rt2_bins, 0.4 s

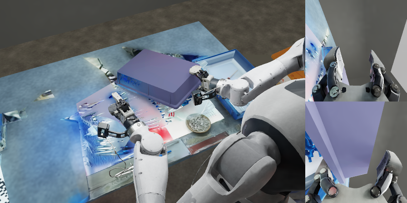R 512 -71 127, 92 28 -26, 25 8 97, 110. L 502 342 253, 99 4 13, -13 -9 99, 63. Camera -115 581 1017, 53 -36 -77, -56 -83 0

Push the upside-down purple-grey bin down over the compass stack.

0 125 128 109 121 142 120 34 128 128 128 128 128 128 128
